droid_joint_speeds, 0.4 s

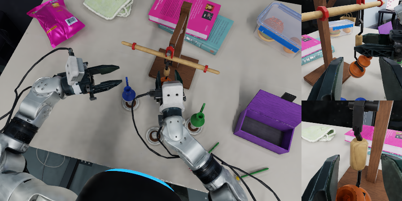R joints -42 -20 44 -11 36 17 -39, 380 20 160, 94 33 -1, 33 -94 0, 39. L joints -22 68 -11 2 -67 -1 -52, 322 142 200, 48 -88 1, -88 -48 -1, 34. Camera 88 -9 693, 36 9 -93, 25 -97 0

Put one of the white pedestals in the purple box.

[0.27, -0.43, 0.04, -0.79, 0.19, 0.31, -0.11, 0.52, 0.00, 0.00, 0.00, 0.00, 0.00, 0.00, 0.00, 0.59]
